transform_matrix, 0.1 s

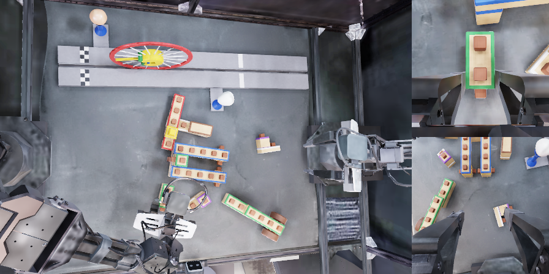R -11 -226 248, -2 58 -82, 99 -12 -11, 50. L -129 83 22, 49 -13 -86, -26 -96 -1, 31. Camera -4 197 870, 7 -27 -96, -2 -96 27
right matrix: 0.162 0.987 -0.016 -0.011 0.807 -0.123 0.578 -0.226 0.568 -0.106 -0.816 0.248; gripper: 0.050
left matrix: 0.830 -0.263 0.492 -0.129 -0.231 -0.965 -0.125 0.083 0.507 -0.010 -0.862 0.022; gripper: 0.031

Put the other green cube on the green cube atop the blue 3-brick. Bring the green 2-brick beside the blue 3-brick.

right matrix: 0.155 0.988 -0.020 -0.013 0.812 -0.116 0.573 -0.229 0.563 -0.105 -0.820 0.239
left matrix: 0.833 -0.258 0.490 -0.129 -0.223 -0.966 -0.130 0.081 0.507 -0.001 -0.862 0.023; gripper: 0.000
